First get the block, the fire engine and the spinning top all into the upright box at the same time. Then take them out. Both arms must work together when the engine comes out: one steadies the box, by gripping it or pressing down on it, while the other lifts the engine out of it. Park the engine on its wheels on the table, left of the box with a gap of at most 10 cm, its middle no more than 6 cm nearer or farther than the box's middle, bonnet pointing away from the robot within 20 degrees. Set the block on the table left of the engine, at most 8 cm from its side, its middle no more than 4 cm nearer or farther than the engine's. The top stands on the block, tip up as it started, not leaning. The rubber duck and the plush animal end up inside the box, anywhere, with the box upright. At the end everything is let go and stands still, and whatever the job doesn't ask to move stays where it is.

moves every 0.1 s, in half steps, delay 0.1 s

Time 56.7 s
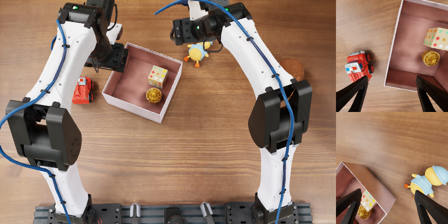C572 R516686371463585538592529525077 L465683345502599510599500483069

R538484524497532501500 L569470514508508496500
R540484525497532501500 L569474514508508496500
R540484525497536501500 L576474514508510496500
R545484529497540503500 L587470518510512495500
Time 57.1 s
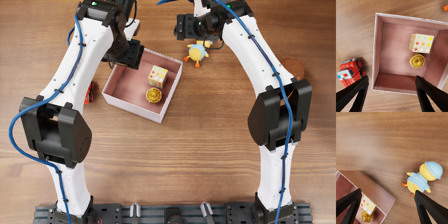C572 R519685373468586539595530511077 L476681348504599513597499476069

R547488529495544502500 L597486515508514496500
R551494529495546502500 L593502514505514498500
R548496527495544502500 L581512512501510498500
R549500528495548502500 L555524507498506499500
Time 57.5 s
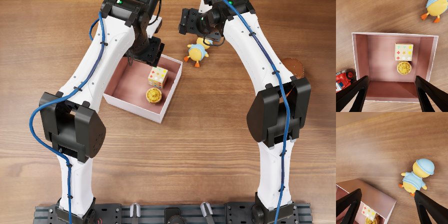C572 R523687376474588540595531492077 L490682350506599514594499466069

R551498529496548501500 L535526504498502499500
R548496526497544501500 L522520504498500499500
R546498525498540499500 L518522502
R543500524498536499500 L520526498496500501500
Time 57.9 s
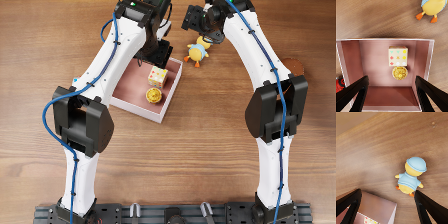C572 R527689378481590540591531473077 L493687351506599513593499464069

R541500523500532500500 L520524497
R539500520500530500500 L519522494
R534494516503522499500 L517514493
R531494515503518497500 L515514493496498501500
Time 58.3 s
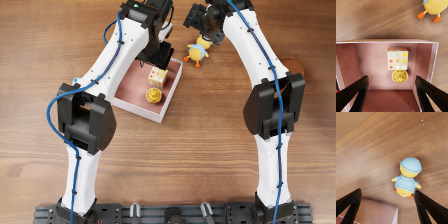C572 R529691380485591539587531462077 L494690352505599512593499464069

R528498512501514496500 L517514493
R528502512501512496500 L517516493
R526502511501510496500 L519510494497500501500
R526496511503510497500 L517504493
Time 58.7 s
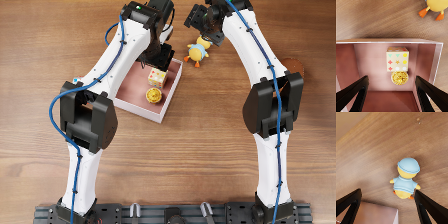C572 R530693380486591538586530459077 L494692351505599510593499464069

R526490511503508497500 L515504495
R524488511503508497500 L514500496
R526488511503508497500 L512498496
R526486511505508498500 L512498496
